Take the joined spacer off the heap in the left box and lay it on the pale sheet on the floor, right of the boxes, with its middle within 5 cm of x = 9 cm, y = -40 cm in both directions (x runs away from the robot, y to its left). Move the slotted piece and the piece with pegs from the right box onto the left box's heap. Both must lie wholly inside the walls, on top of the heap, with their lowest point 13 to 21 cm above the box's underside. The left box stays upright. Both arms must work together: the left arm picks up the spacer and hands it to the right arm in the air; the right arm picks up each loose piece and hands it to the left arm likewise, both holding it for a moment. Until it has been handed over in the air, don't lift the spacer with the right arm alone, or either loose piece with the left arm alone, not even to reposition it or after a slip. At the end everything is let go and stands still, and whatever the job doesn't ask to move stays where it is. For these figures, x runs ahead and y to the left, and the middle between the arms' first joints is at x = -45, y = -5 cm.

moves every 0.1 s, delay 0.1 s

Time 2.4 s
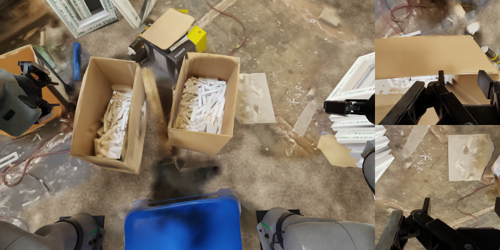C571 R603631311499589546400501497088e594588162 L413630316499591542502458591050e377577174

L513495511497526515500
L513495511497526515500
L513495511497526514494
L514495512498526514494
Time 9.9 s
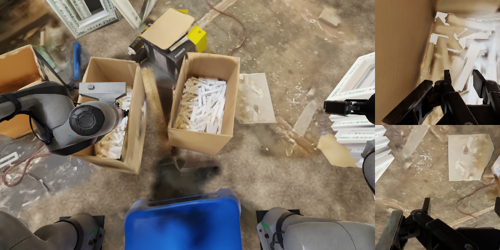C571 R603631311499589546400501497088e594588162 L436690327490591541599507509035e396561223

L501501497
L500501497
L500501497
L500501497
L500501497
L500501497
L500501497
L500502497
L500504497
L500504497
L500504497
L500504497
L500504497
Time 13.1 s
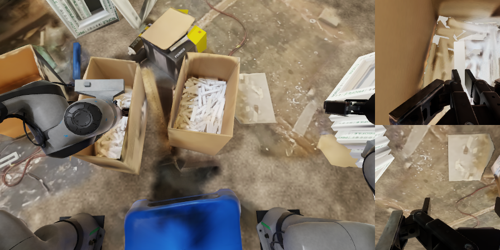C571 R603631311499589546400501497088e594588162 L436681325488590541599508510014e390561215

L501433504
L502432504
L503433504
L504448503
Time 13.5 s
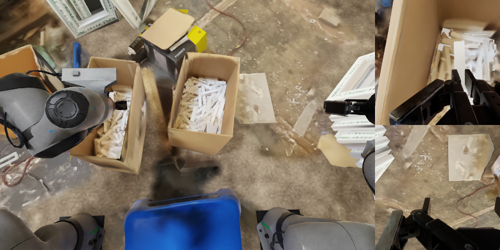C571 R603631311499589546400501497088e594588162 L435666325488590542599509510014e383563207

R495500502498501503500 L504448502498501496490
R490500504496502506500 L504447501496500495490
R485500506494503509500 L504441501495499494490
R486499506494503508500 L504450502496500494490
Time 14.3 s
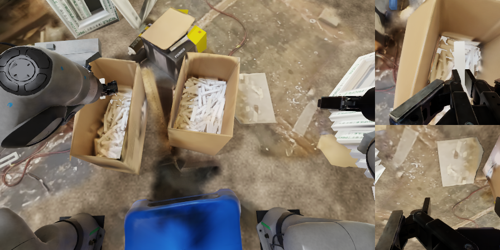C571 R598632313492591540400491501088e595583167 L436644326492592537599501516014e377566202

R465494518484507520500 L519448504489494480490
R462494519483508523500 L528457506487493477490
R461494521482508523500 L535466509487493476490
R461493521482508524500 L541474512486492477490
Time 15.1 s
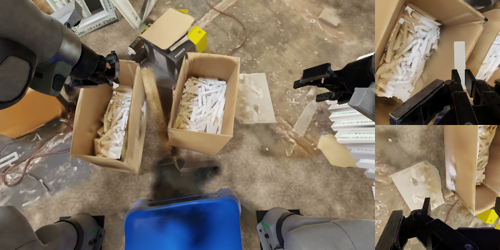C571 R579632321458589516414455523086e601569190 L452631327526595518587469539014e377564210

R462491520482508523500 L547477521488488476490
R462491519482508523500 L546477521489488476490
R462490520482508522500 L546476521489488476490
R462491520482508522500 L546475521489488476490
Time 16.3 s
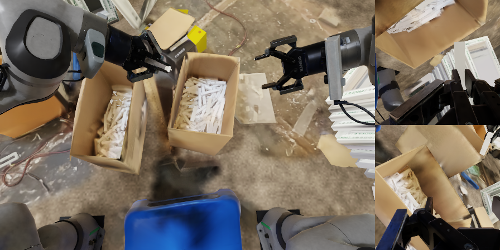C571 R546630334411545498466435568080e601561222 L489625334577564505534453581014e387562225

R464491522482507522500 L543474525493488477490
R464491521482507522500 L542476525495490480490
R465491521482507522500 L541478524497491482490
R465492520483507521500 L539482524499493486490
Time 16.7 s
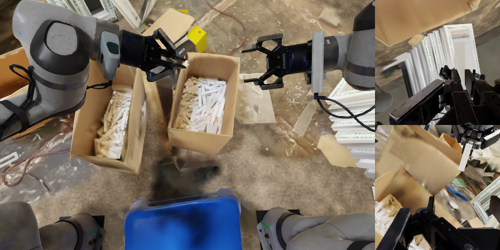C571 R536629339403524499485442580077e598561231 L500623336587548508514459590014e392562229

R466493518484507520500 L538485524502495490490
R465494515487506517500 L527485522504497493490
R464494511489504514500 L518482520505498495490
R465494506492502509500 L510479519506499495490
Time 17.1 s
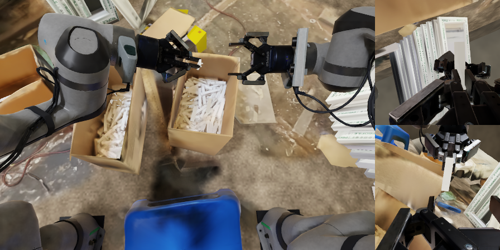C571 R526628344400506504501452588077e594562239 L509625338590543509508463593014e399562231

R469493503494501506500 L507476517506499495490
R474493503496501504500 L506476515506499495490
R482493505497502502500 L506477514506499495490
R485494506497502501500 L506481512505500496490
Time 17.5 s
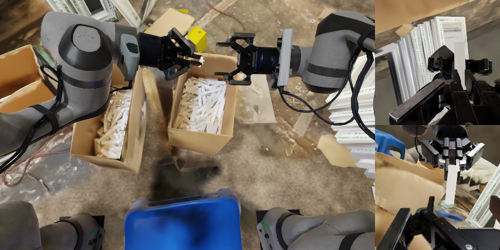C571 R517628344400501504503456590077e592563241 L510623340590541511506462592014e400562232

R486495506498502501500 L504489508503500498490
R486495506498502501500 L503496504
R485495506498502501500 L502500501
R485495507
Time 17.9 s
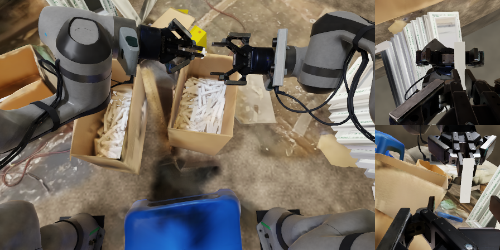C571 R514628344400501504503456590077e592563241 L511619343591538513505458591014e401562232

R485495507
R486495507
R489495507
R492495508
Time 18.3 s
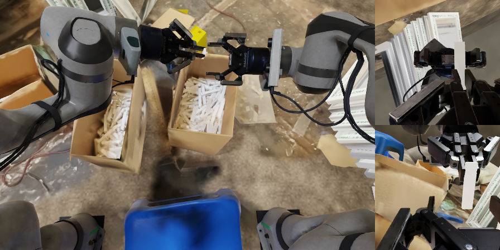C571 R512628344400501504503456590077e591563241 L511619343591539513505458591014e402562233

R494495508
R494495508
R494495508
R494495508
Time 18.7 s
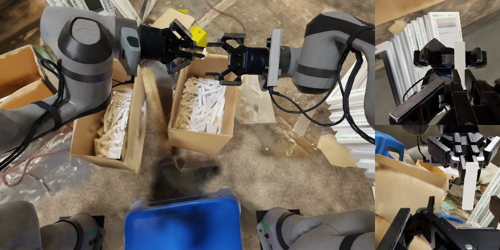C571 R511628344400501504504456590077e591563241 L511619343591539513505458591014e402562233

R495496507
R496498505
R498500503
hold
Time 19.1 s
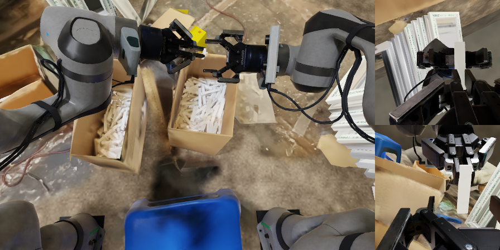C571 R510627346400500506505458590077e591563241 L511619343591539513505458591014e402562233

hold
hold
hold
hold
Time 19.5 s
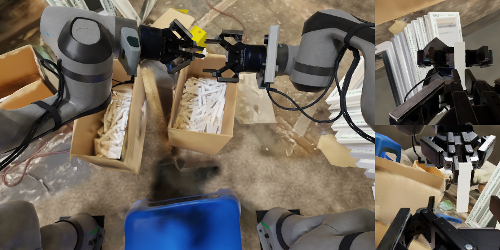C571 R510627346400501506505458591077e590563242 L511619343591539513505458591014e402562233

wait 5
R501499499500500500460
R501499499500500500460
R501499499500500500460
R501499499500500500460
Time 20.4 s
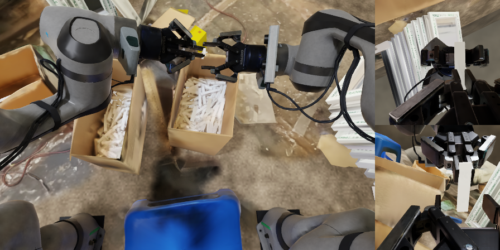C571 R510627346400501506505458591053e590563242 L511619343591538513505458591014e402562233

R501499499500500500460
R501499499500500500463
R501499499500500500476
R501499498500500500485
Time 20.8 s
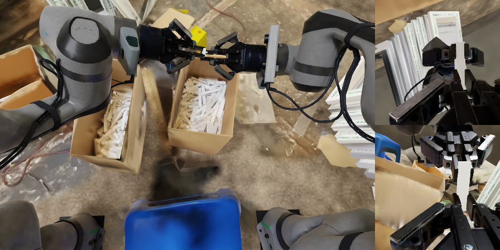C571 R510627347400500506505458591015e590563242 L511619343592538512505458591014e401562233

R501499498500500500485
R501499498500500500485
R501499498
R501499498
R501499498
R501499498
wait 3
L500502500
L500502500500500500530
L499502500500500500530
L499502500500500500530
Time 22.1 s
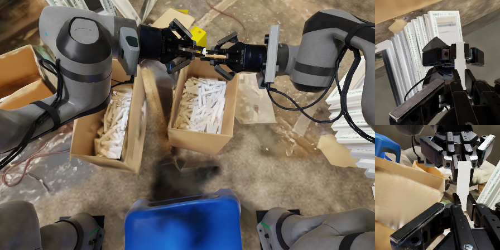C571 R510627346400500506505458591015e590563242 L511619342592538512505458591018e401562233

L500501501500500500521
R500502499 L500498502501500500507
R500503500 L500497502
R500504500 L500497502
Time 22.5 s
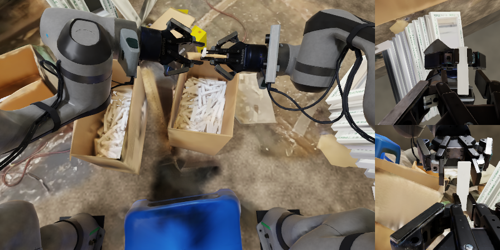C571 R510626346400500506505458591015e591563241 L511620342592539512505459591044e401562233

R500503501 L500497502
R500502501 L500498502
L501499502
L501499502
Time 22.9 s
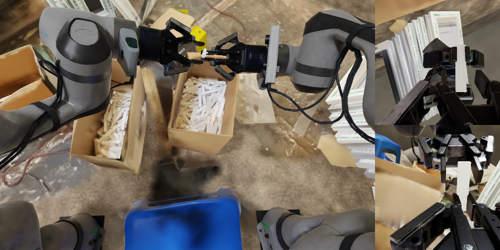C571 R510627346400500506505458591015e591563241 L511619342592538512505459591044e401562232

L501499502
R508501500 L494496501
R516501500 L486494500
R528504500503496496490 L474489497
R537505498505493492490 L464486494
R542504498508490489490 L457483490499500500510
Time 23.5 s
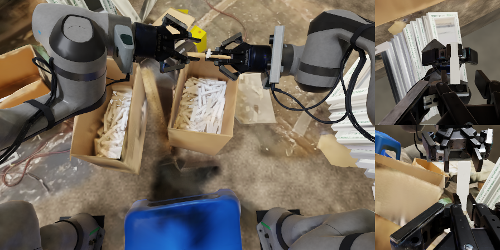C571 R515628346400503506504457590015e591563241 L507617344591539513505456590044e398562232

R542502501510489487490 L453483485497500499510
R528500502508491491490 L465489484496501499510
R526502503509489489490 L466489482496501499508
R527506502510487487490 L465491482496501499506
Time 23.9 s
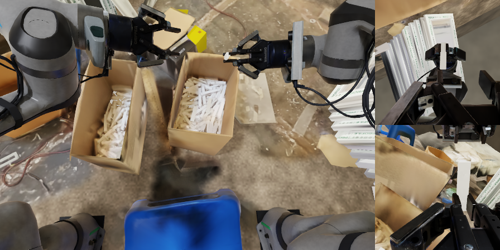C571 R527630346401514499492452587015e594563241 L494611344591538515504455589054e389562228

R522507503509488489490 L473494484496501500506
R526508506510488488490 L469492484496501500507
R530512507510486485490 L465490483496502500507
R524513506509488488490 L472493485496502500507
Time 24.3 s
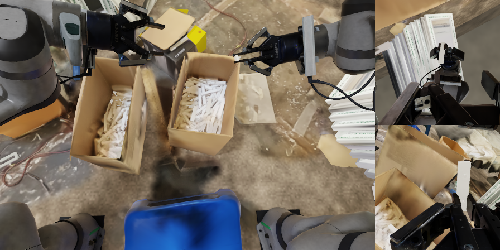C571 R535630346404528493479447582015e594563242 L485607342591538515504455589063e382563224

R527512508509487487490 L468491485496501499508
R531514508510485486490 L465491485495501500507
R526513507508487488490 L472494485495501500507
R530513508509486487490 L482497487495501500500
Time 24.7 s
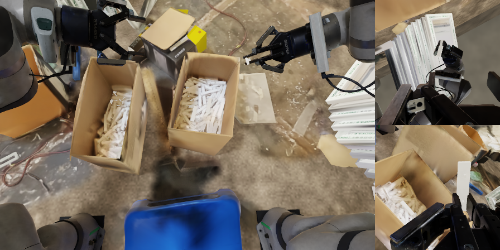C571 R543633347410542487464444575015e594563243 L475603340591538515504455589074e376564219

R534515507510484484490 L492502488496501500500
R539516507511483482490 L499506490496501500500
R542514508512482481490 L502508491496501501500
R543514508512482481490 L502508492496501501500
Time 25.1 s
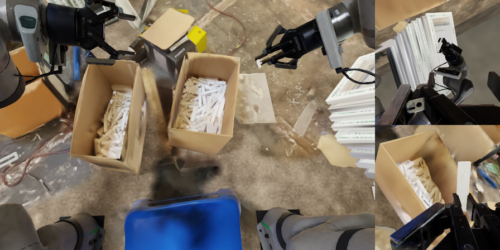C571 R554636348420558483447445564015e594564245 L471601339592537515504455589074e374565217

R543514508511481480490 L501507493496501501500
R543516509511482480490 L501505494496501500500
R542518510511482480490 L500502496
R538523514511482480490 L499501497
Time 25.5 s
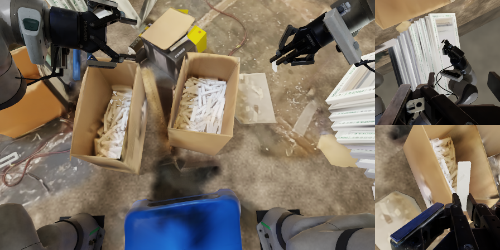C571 R567639349437575481428451549015e594564246 L472603338591538513505457590074e374565217

R533527516511482480490 L499500499
R525535520511482479490
R518540523511482479490
R509547523510482480490
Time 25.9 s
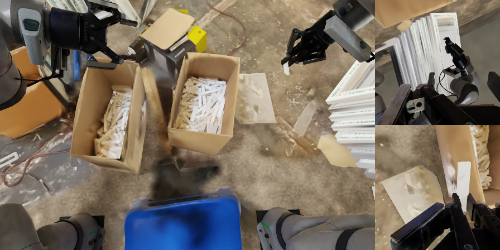C571 R578645352456588484413463533015e594564246 L472603337592538512505458591074e373565217

R503552522509483482490
R500546515506486486490
R499548512505487487490
R500549510505488488490
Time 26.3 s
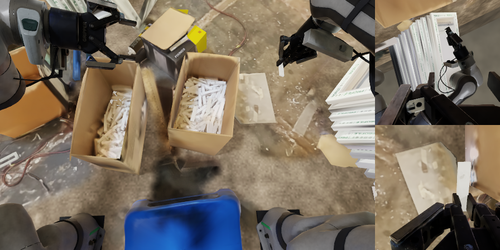C571 R580657359474596489405476519015e591565249 L472603337592538512505459591074e373565217

R500547508505488489490
R498550506504489489490
R497553504504489489490
R497553503503489490490
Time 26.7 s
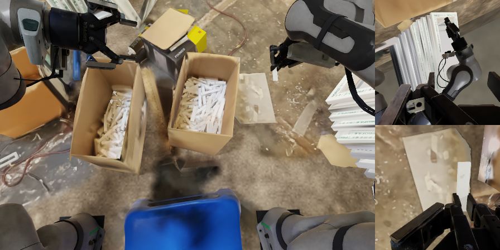C571 R580670362485599494402485511015e589566252 L472603337592538512505459591074e373565217

R497555501503490491490
R497556500502491492490
R498557499502492492490
R499543498500493494490
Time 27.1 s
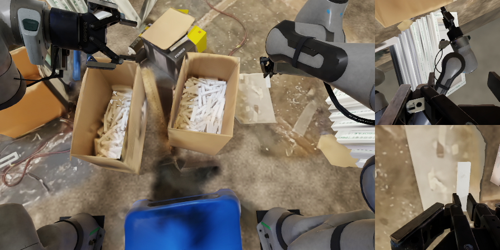C571 R579684363492600498400492505015e586568256 L472603337592538512505459591074e373565217

R499543498500493495490
R500545499500493495490
R500549499500493495490
R499555497499494495490
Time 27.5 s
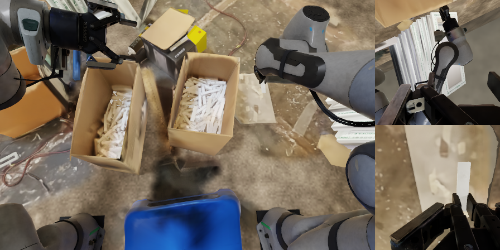C571 R578695364496600501400496502015e583570260 L472603337592538512505459591074e373565217

R499557497499494496490
R499551498499495497490
R500546498498495498490
R500539498498496499490
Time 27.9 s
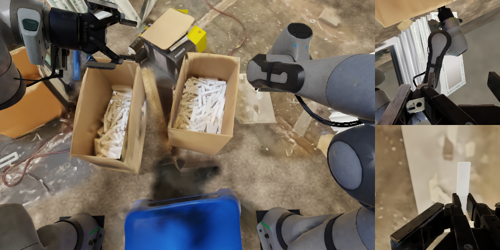C571 R578708363500600501400500500015e580574266 L472603337592538512505459591074e373565217

R499534499498496500490
R499529499498497501490
R498525499498497502490
R498522500498497502490
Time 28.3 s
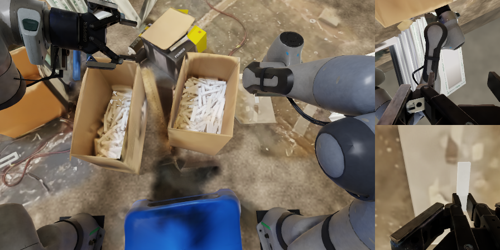C571 R578716363502600501400502499015e579577270 L472603337592538512505459591074e373565217

R498520500499497502490
R498520500499498502490
R498520500498498502490
R498521499498498501490
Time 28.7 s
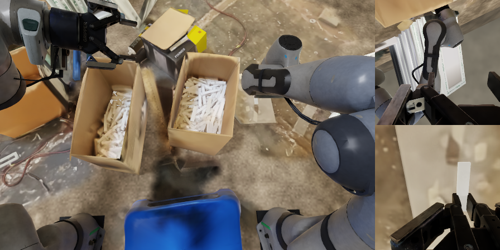C571 R579719363501600502400501499015e578579272 L472603337592538512505459591074e373565217

R498519500498497501490
R498516500498497501490
R497513500498497502490
R498511501498498502490
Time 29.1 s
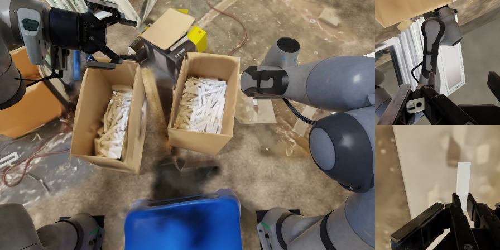C571 R579722363502600501400502499015e578580273 L472603337592538512505459591074e373565217

R498510501499498502490
R498510501499498502490
R498509502
R499508502
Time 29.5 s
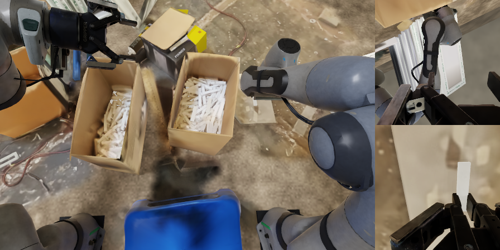C571 R578723362500600501400500498015e578580274 L472603337592538512505458591074e373565217

R499505503
R499502502
hold
R500498500
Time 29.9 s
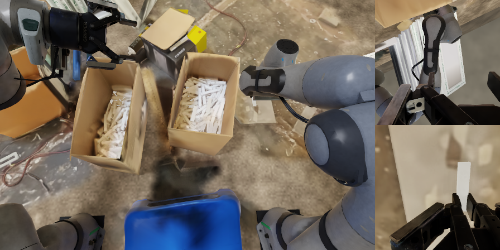C571 R578725363500600500400500497015e578582276 L472603337592538512505458591074e373565217

R500497499
R500498498
R500498498
R500498498
R500498498
R500498498
R500498498
R500498498500500500516
R500498498500500500516
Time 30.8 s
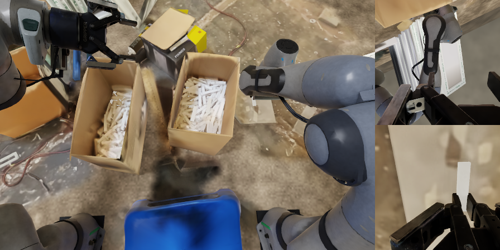C571 R578725363500600500400500497015e578582276 L472603337592538512505458591074e373565217

R500498498500500500516
R500498498500500500509
R500498498
R500499498
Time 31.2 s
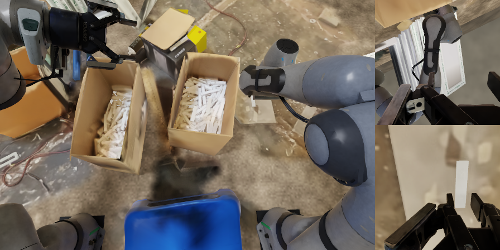C571 R578724363500600500400500497031e578582276 L472603337592538512505458591074e373565217

R500499497
R501500497
R501500497
R501500497
hold
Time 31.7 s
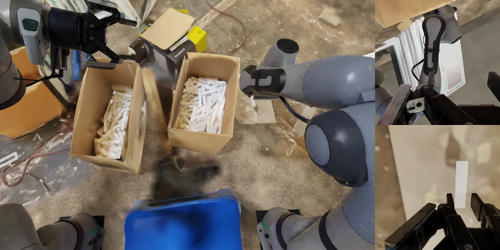C571 R578724363500600500400500497031e578581275 L472603337592538512505458591074e373565217

R500490499
R500481500
R500460500
R501443499
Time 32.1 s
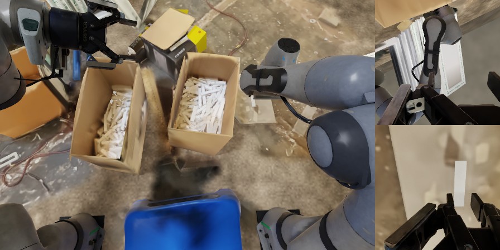C571 R578722363499600501400499497031e578580273 L472603337592538512505458591074e373565217

R502430498
R503423497
R503420497499501497500
R503421497499501496500
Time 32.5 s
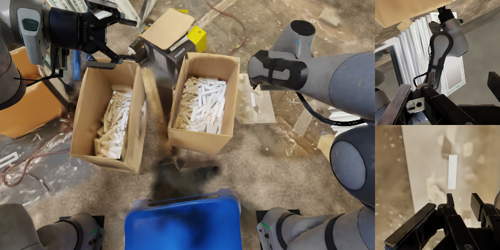C571 R577703363497600501400497496031e582573264 L472603337592538512505458591074e373565217

R503422499499502496500
R503422502500502495500
R498428503500503495500
R493433503500503495500
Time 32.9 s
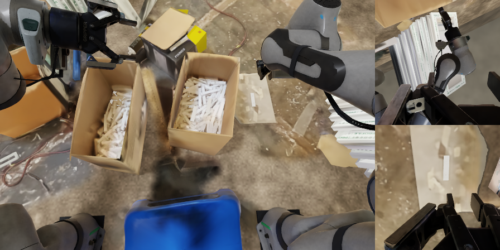C571 R576679361496600500400496495031e587566251 L472603337592538512505458591074e373565217

R482445500500504495500
R474454497500505495500
R466468494499506495500
R461478493499506495500
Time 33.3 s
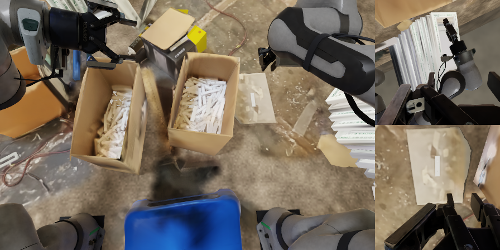C571 R570662358495600500400495497031e589563244 L472603337592538512505458591074e373565217

R464485494500506494500
R464490494500506494500
R463493494500506494500
R462494493501506495500
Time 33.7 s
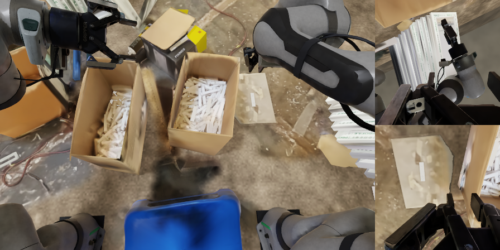C571 R557658354495600499400495500031e588563241 L472603337592538512505458591074e373565217

R472495496501505495500
R472495495501505495505
R470495494501506495505
R464494492501506495505
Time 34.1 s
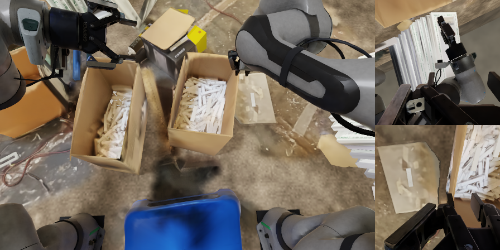C571 R545657350495600499400495503033e587563240 L472603337592538512505458591074e373565217

R471495495501505495500
R469494494501505495500
R468494495501506496500
R463494494501507496500
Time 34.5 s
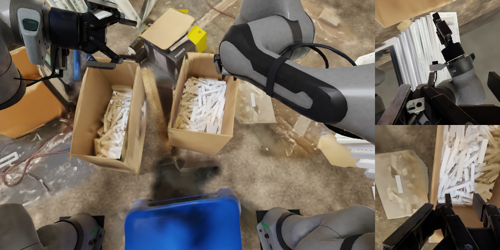C571 R534657346495600499400495506035e585563239 L472603337592538512505458591074e373565217

R470494497502506496500
R468498497501506496500
R466503497501506496500
R467505499501506496500
